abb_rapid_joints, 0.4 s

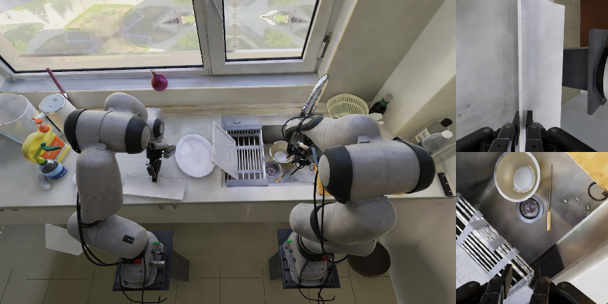R joints -21 -5 21 -161 48 155 2, 384 -332 105, 12 28 -95, -70 -65 -28, 31. L joints -19 31 15 -127 -5 111 97, 326 340 29, -70 9 -71, -70 9 71, 11. Camera -168 -44 1180, 49 1 -87, -1 -100 -2
T_ROB_R: MoveAbsJ [-20.8,-5.3,20.6,-160.7,47.7,154.7,1.5], vmax, fine, tool0;
T_ROB_R: g_MoveTo 30.7;
T_ROB_L: MoveAbsJ [-19.1,30.9,14.6,-126.6,-4.7,111.3,97.0], vmax, fine, tool0;
T_ROB_L: g_MoveTo 11.2;

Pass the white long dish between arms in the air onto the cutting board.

T_ROB_R: MoveAbsJ [-20.8,-5.3,20.7,-160.7,47.8,154.6,1.5], vmax, fine, tool0;
T_ROB_R: g_MoveTo 30.2;
T_ROB_L: MoveAbsJ [-19.3,28.7,15.0,-126.5,-4.3,108.4,96.4], vmax, fine, tool0;
T_ROB_L: g_MoveTo 0.0;
